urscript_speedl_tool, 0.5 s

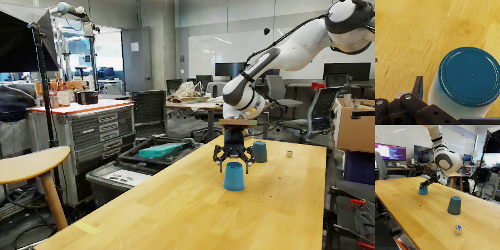R 159 352 808, -12 67 -73, -99 0 16, 88. Camera 406, 0 21 98, 100 2 0

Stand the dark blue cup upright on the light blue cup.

speedl(in_tool([-0.032, -0.059, -0.162, -0.19, -0.01, 0.16]), a=5)
rq_move(0)
